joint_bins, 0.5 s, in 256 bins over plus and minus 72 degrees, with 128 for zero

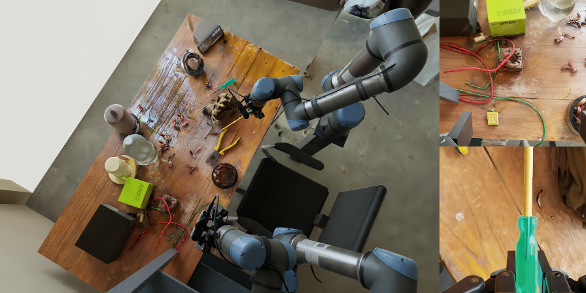R joints -50 -86 -129 -52 87 -20, 406 -241 102, 7 -1 -100, 86 -51 7, 19. L joints -77 -54 -111 -76 84 11, 371 307 425, 49 0 -87, 0 -100 0, 88. Camera 326 250 1440, 10 -20 -98, -90 -44 -1

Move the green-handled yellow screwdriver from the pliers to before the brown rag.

108 130 110 142 135 102 1 128 128 128 128 128 128 255
